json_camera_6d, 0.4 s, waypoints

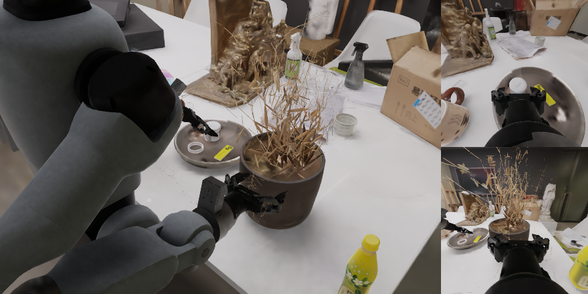R 112 82 895, 61 -27 75, 78 37 -50, 102. L -35 -65 1377, 63 33 71, 51 51 -69, 91. Camera 806, 0 -81 -59
{"right": {"position": [0.112, 0.082, 0.895], "rotation": [0.139, -0.891, -0.432, 0.783, 0.366, -0.503], "gripper": 0.102}, "left": {"position": [-0.035, -0.065, 1.377], "rotation": [0.589, -0.794, -0.153, 0.509, 0.511, -0.692], "gripper": 0.091}}

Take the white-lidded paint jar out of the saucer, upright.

{"right": {"position": [0.112, 0.082, 0.895], "rotation": [0.139, -0.891, -0.432, 0.783, 0.366, -0.503], "gripper": 0.102}, "left": {"position": [-0.031, -0.062, 1.382], "rotation": [0.591, -0.793, -0.151, 0.510, 0.512, -0.692], "gripper": 0.050}}
